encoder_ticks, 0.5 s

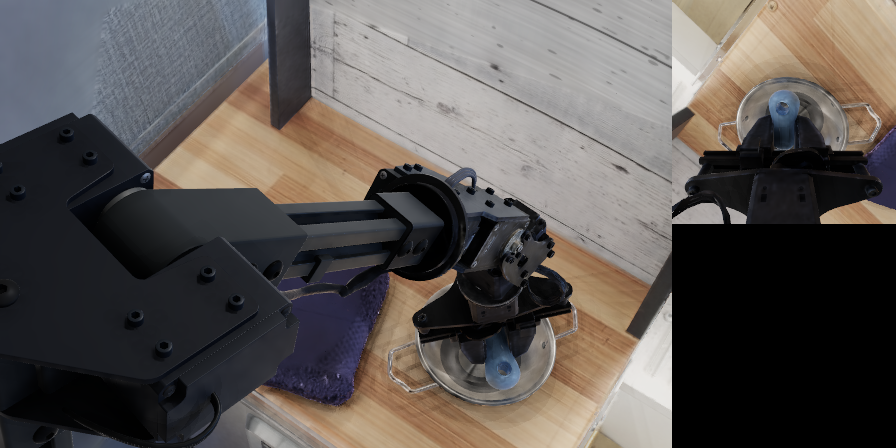R joints -11 13 31 -4 37 -52, 301 -73 48, 14 -11 -98, -68 71 -18, 15. Camera 10 -149 621, 44 32 -84, 58 -81 0
1926,2201,2399,1999,2469,1454,15

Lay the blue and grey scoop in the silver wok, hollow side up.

1933,2233,2405,1997,2439,1464,0
